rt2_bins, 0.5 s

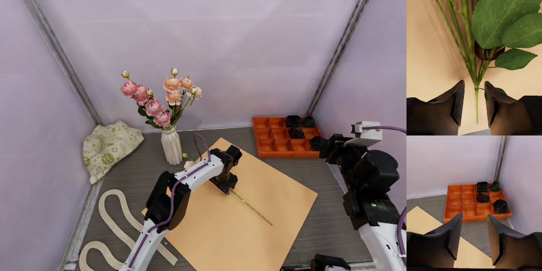R 321 -370 349, 98 -19 1, -19 -98 0, 40. L 350 -67 24, 18 -7 -98, 65 -74 17, 31. Camera -73 48 831, 69 -2 -73, -6 -100 -3

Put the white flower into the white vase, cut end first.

0 128 128 128 128 128 128 138 128 128 128 128 128 128 169
